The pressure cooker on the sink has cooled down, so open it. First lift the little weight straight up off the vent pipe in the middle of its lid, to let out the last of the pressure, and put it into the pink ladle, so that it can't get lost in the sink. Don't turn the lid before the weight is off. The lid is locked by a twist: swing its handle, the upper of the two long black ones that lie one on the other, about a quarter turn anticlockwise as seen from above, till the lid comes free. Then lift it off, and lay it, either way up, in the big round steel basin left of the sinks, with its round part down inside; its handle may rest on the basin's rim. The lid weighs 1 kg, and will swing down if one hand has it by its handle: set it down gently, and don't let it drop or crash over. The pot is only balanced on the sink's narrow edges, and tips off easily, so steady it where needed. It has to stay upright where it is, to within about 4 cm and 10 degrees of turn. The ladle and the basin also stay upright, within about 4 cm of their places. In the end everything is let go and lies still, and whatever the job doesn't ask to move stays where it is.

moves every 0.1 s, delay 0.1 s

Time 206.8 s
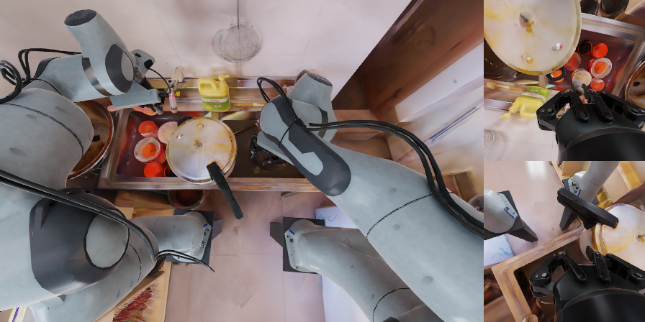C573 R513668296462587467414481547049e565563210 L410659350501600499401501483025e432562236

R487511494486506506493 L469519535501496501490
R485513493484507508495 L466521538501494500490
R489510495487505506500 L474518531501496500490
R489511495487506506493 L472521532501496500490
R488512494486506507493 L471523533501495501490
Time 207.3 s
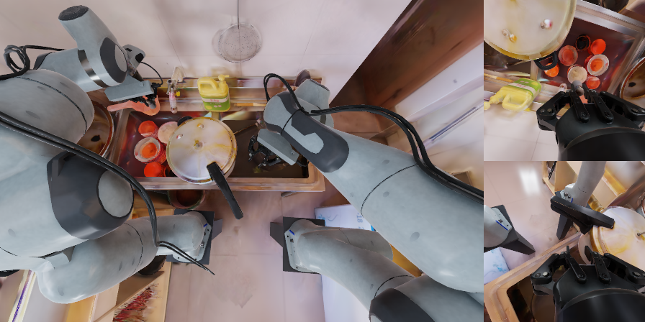C573 R509672294453579460420480556042e565562218 L400663359500600499403500475025e431564248

R487513493485507508493 L467526536501494501490
R490511494488505506500 L473523530500495500490
R490512494488505507494 L472526531500495500490
R489512494487505508494 L471528532501494501490
R488513493485506509493 L467531535501493501490
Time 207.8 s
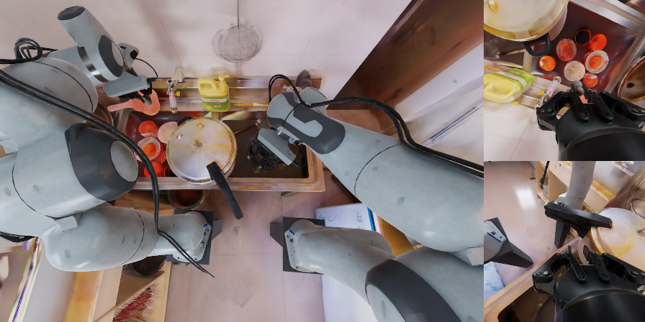C573 R506676292443569455426482565032e565563226 L392669368501600499405500468025e429568260

R487515492484507510493 L465535536501492501490
R487517492484507510493 L464537537500491501490
R487517492484507510493 L464539537500491501490
R490512495488505507500 L473531530500494501490
R490512495488505508493 L473531530501494501490
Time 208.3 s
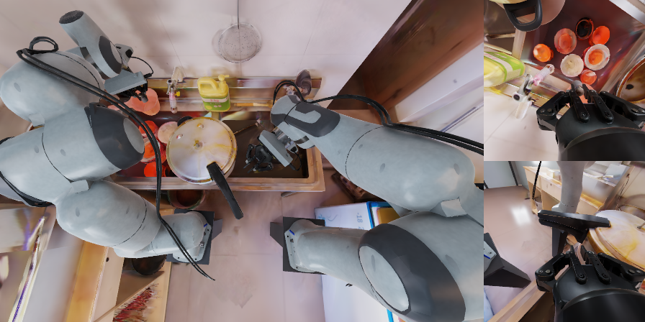C573 R501682290431554451435485575021e566564237 L380679379501600499409501458025e425575274

R488511494487505508493 L471531531501493501490
R487513493485506509494 L467533533501492501490
R490511494488505507500 L473529526500494502490
R491512495488505508492 L473531526500494502490
R491511495488505508492 L475530525500494501490
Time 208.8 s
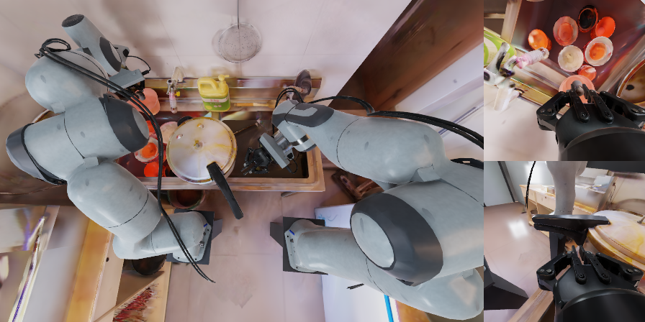C573 R498686288425543450441489580014e566566246 L372685386501600500413501451025e422583283

R490510495488505508493 L476529525500494501490
R491510495489504507500 L477528522500495501490
R492509496490503506500 L479526518499496500490
R494505497493502505500 L486520513
R493505498493503505492 L491515508
